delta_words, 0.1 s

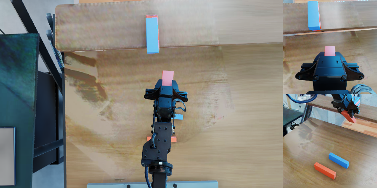R 37 657 52, 9 79 61, 99 -5 -8, 29. Camera 845, -4 100 5, 100 4 0

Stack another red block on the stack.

R left 7 up 28 away 1 tipaway 10 ccw 1 close 11
